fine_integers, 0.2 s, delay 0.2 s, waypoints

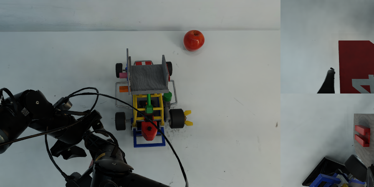R 279 99 141, 54 14 -83, 57 67 48, 4. L 310 144 106, 1 -44 -90, 54 -75 37, 72. Camera 97 23 684, 53 0 -85, -1 -100 0
27860,9871,14055,10152,24248,4795,367,30975,14405,10632,25890,7691,-1565,7191

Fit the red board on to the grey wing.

27859,9871,14054,10236,24177,4883,0,31082,14490,11115,25830,7724,-1510,7229
